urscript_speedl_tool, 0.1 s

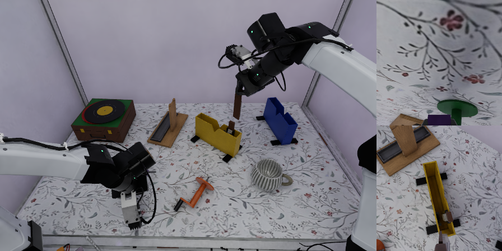R 151 347 561, -32 80 51, 81 -4 58, 9. L -172 588 384, 8 90 43, -98 16 -14, 17. Camera 654, -1 65 76, 100 2 0

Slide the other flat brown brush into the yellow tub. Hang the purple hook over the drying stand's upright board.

speedl(in_tool([-0.056, 0.011, 0.078, 0.15, 0.00, -0.16]), a=5) # right
rq_move(255) # right
speedl(in_tool([0.000, 0.000, 0.000, 0.00, 0.00, 0.00]), a=5) # left
rq_move(255) # left
